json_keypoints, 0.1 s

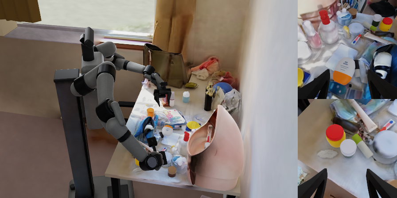R 265 -374 114, -14 70 -70, 98 19 -1, 55. L 396 19 171, 1 -88 -47, -100 -1 0, 54. Camera 97 -1530 1287, 11 82 -56, 99 -13 0
{"right": {"points": [282.1, -457.9, 198.2, 228.4, -381.5, 114.0, 302.4, -367.2, 113.5]}, "left": {"points": [395.0, 125.2, 227.1, 358.6, 19.1, 170.6, 432.7, 19.6, 170.5]}}

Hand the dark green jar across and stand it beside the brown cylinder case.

{"right": {"points": [282.1, -455.1, 195.1, 228.9, -378.6, 110.6, 303.7, -364.4, 110.5]}, "left": {"points": [395.1, 125.2, 227.1, 358.2, 19.2, 170.6, 433.0, 19.6, 170.4]}}
